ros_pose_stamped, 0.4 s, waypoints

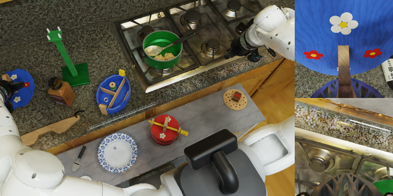R 404 -391 209, 37 -7 -93, -19 97 -15, 0. L 666 496 197, 72 -4 -69, 7 100 1, 14. Camera 1 194 977, 42 -20 -89, -43 -90 0
right_pose: {position: {x: 0.4035, y: -0.3907, z: 0.2086}, orientation: {x: -0.107, y: 0.976, z: -0.057, w: 0.182}}
right_gripper: {position: 0.0000}
left_pose: {position: {x: 0.6659, y: 0.4957, z: 0.1966}, orientation: {x: 0.036, y: 0.919, z: -0.007, w: 0.393}}
left_gripper: {position: 0.0139}

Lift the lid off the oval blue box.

right_pose: {position: {x: 0.4041, y: -0.3908, z: 0.2091}, orientation: {x: -0.102, y: 0.977, z: -0.053, w: 0.182}}
left_pose: {position: {x: 0.7023, y: 0.5110, z: 0.0903}, orientation: {x: 0.033, y: 0.921, z: -0.004, w: 0.389}}
left_gripper: {position: 0.0000}
